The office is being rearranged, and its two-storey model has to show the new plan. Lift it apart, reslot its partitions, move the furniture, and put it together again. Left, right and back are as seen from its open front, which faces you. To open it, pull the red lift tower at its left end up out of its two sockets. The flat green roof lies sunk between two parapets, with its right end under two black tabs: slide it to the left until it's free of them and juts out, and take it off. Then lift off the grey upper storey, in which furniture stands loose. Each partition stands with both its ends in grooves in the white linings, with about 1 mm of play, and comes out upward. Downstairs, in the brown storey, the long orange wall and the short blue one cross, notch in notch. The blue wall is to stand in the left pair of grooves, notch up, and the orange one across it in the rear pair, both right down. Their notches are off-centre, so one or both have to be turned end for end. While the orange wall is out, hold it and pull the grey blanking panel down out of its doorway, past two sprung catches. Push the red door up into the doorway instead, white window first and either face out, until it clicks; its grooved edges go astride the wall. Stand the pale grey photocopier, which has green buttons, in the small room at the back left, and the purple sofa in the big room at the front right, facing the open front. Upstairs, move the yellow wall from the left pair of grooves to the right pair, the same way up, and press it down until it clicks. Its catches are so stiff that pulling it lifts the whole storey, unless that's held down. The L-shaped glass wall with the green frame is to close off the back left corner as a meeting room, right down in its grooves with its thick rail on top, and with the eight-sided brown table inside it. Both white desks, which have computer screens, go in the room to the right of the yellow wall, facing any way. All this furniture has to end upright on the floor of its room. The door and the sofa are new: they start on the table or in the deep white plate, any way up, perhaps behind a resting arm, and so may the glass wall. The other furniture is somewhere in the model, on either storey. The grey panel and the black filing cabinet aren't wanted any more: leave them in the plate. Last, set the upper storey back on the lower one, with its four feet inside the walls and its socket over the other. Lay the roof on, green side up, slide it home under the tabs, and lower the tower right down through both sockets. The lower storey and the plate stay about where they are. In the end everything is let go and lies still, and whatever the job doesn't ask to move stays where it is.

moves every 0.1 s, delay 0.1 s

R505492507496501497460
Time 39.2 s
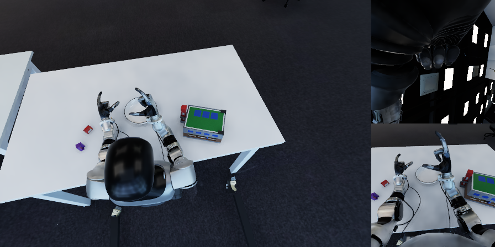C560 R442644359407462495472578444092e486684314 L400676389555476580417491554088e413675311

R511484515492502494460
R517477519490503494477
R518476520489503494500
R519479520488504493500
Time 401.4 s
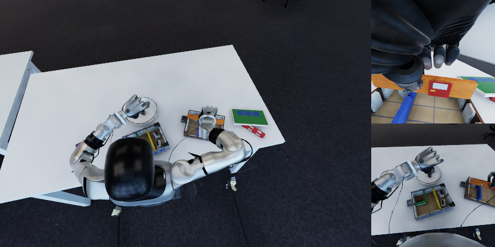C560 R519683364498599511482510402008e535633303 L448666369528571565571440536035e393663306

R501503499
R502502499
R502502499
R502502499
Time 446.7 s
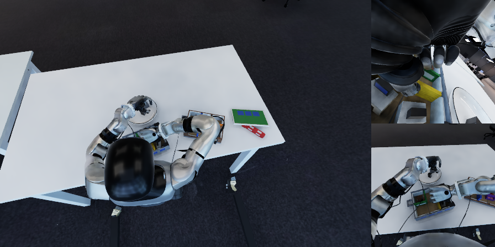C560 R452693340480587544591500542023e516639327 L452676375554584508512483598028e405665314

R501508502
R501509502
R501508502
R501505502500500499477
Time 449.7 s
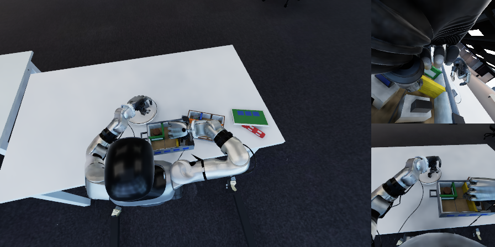C560 R486672337486588546599508515008e538634294 L452676375554584508512483598028e405665314

R529494509501506501497
R531495511501507501497
R528495512501507501497
R529497514501507502497
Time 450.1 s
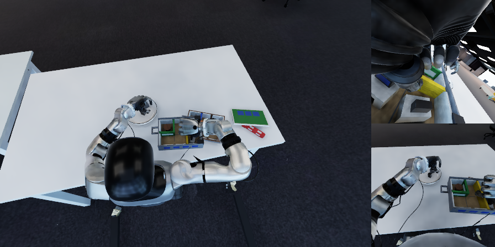C560 R499671341492588547600507503008e538635290 L452676375554584508512483598028e405665314

R530499516501507502497
R527500516501507501497
R527504517501507501497
R528505519501506502497
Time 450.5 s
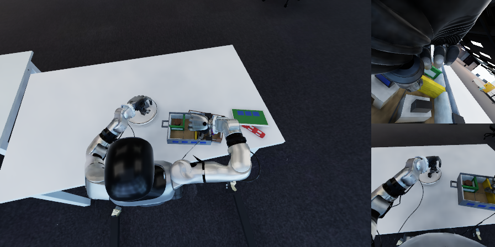C560 R509672346495588548600508495008e538635290 L452676375554584508512483598028e405665314

R526504518502506501497
R526504520502506501497
R523505519502506502497
R523506520502506502497
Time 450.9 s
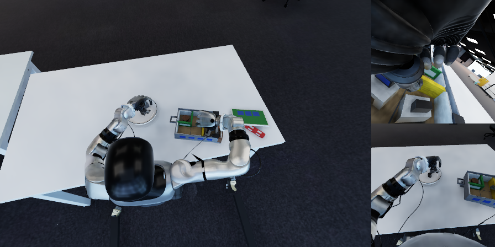C560 R518675352499588547599507488008e538635294 L452676375554584508512483598028e405665314

R516502513503504502497
R511501512503503502497
R508501511502502502497
R509502512502502501497
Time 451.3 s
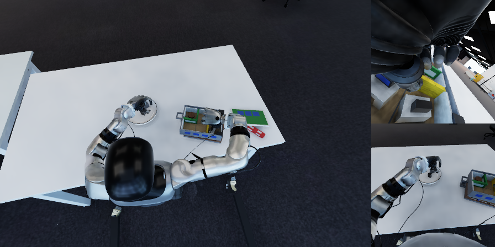C560 R523678356502588547598507483008e537635299 L452676375554584508512483598028e405665314

R507500511502502502497
R505499509503502503497
R504499508503501503497
R504499508503501503497
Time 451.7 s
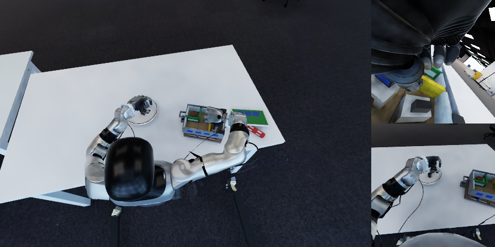C560 R526679358503588547598507481008e536635302 L452676375554584508512483598028e405665314

R504499509502501502497
R503498508502501503497
R502497506502501503497e500505502
R500496503503501503497
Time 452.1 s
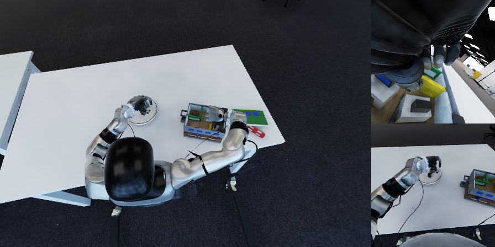C560 R528680360504588547598506480008e535636304 L452676375554584508512483598028e405665314

R498493504504500502497
R497491505504499502497
R497495503502499502497
R497495502502499502497
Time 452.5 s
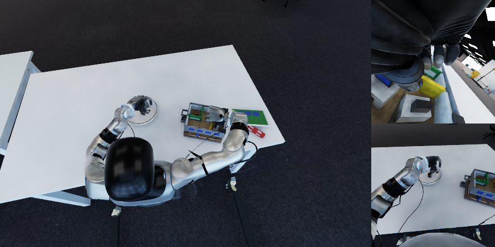C560 R528680360503588547597508479008e535637304 L452676375554584508512483598028e405665314

R499496501
R499497501
R499499500
R499499500
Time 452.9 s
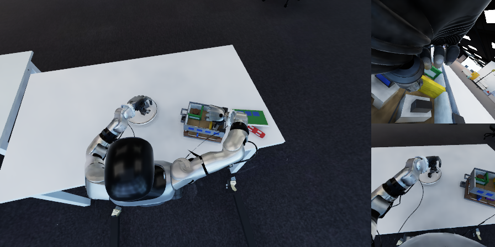C560 R527679361502587548597509480008e535637304 L452676375554584508512483598028e405665314

hold
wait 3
R500502501499500498497
R500505501497500496497
R499504501498500497497
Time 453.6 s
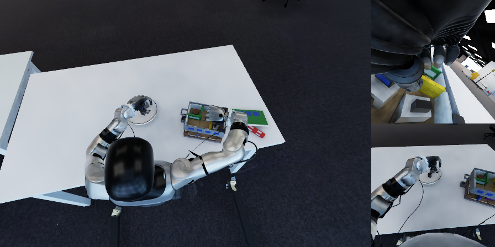C560 R527679361503588548598508479008e535637304 L452676375554584508512483598028e405665314

R500503499
R501502499
hold
hold
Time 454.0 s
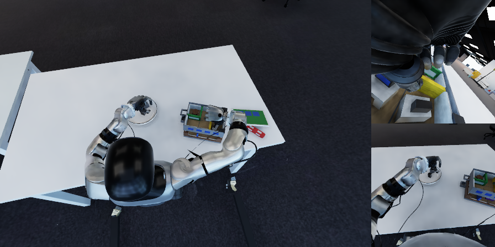C560 R527680361504588547598507479008e535637305 L452676375554584508512483598028e405665314

hold
R501502500500499499497
R501503500500498499497
R501506500
R502508499
R502509499
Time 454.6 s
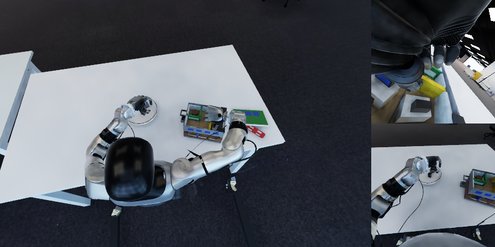C560 R527682361504588547598505481008e535637305 L452676375554584508512483598028e405665314

R501508500
R500508500
R500507500
R500508500
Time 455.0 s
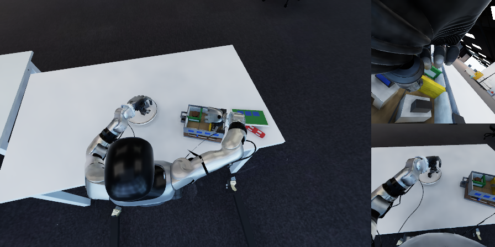C560 R527684361505588547598505482008e535638306 L452676375554584508512483598028e405665314

R500509500
R500500500
R500500500500500500497
hold
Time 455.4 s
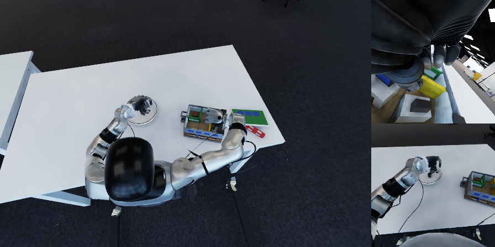C560 R527685361503588548598507481008e535638306 L452676375554584508512483598028e405665314

hold
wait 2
R500496499
R500491499
R500487499
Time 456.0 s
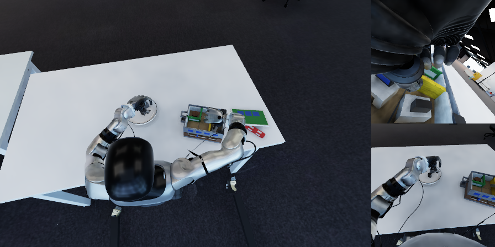C560 R527684361503587548598506482008e535638306 L452676375554584508512483598028e405665314

R500486499
R500490499
R500494500
R500498500
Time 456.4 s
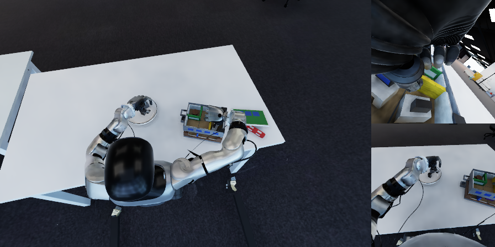C560 R527681361503588548598506482008e535637305 L452676375554584508512483598028e405665314

R500497500
R500497501
R500497501
hold
hold
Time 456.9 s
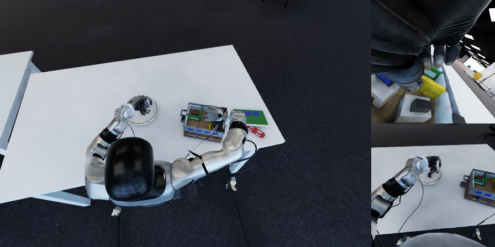C560 R527680361503588548598506482008e535637305 L452676375554584508512483598028e405665314

hold
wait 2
R500503499499499501497
R501506499498498502497
R501509499
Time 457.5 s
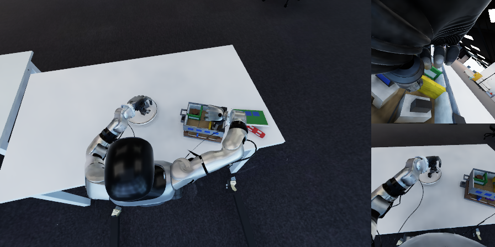C560 R526680361501588548598508483008e535637306 L452676375554584508512483598028e405665314

R503511499
R503510498
R501510499
R500509499
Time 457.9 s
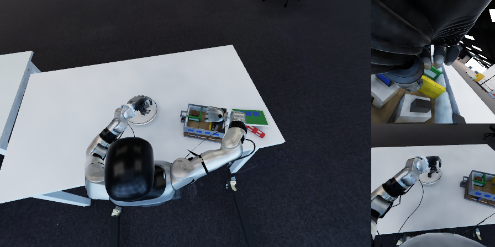C560 R527683361501588547598507484008e534638307 L452676375554584508512483598028e405665314

R500510500
R501510500
R500510500
R500500500500500500497
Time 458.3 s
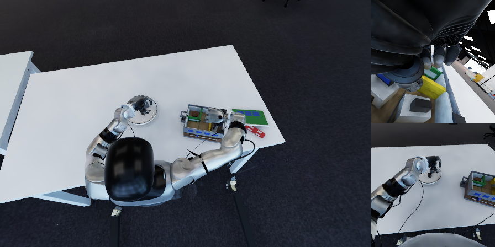C560 R527684361499588548598510484008e534639307 L452676375554584508512483598028e405665314

R500500500
hold
R500503499
R500503499
